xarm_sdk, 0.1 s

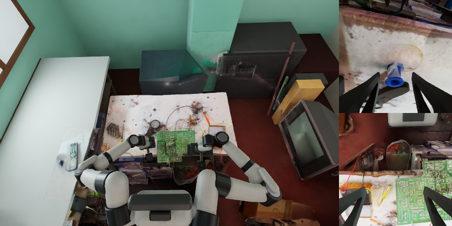R 313 -180 160, 2 1 -100, 2 100 1, 89. L 433 131 23, 26 5 -96, -20 98 0, 49. Camera -83 -45 1239, 53 2 -85, 0 -100 -3
right.set_servo_cartesian([312.8, -180.1, 160.2, 179.4, 0.9, 179.0])
right.set_gripper_position(840)
left.set_servo_cartesian([433.1, 131.0, 23.2, 180.0, 15.2, -168.5])
left.set_gripper_position(462)

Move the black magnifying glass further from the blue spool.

left.set_servo_cartesian([425.1, 134.8, 46.8, 180.2, 16.5, -173.1])
left.set_gripper_position(471)
